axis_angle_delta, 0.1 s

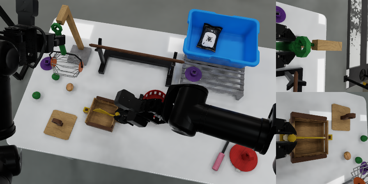R 374 143 83, 6 64 -77, 100 -10 0, 16. L 576 391 241, 69 -2 -72, -1 -100 1, 20. Camera 142 22 896, 39 7 -92, 18 -98 0

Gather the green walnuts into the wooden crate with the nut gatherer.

right position: -0.1 -0.1 -0.2; rotation: -0.88 0.37 0.31 0.3; gripper: 0.0
left position: -0.8 0.5 0.6; rotation: 0.47 0.34 0.81 0.4; gripper: 0.7
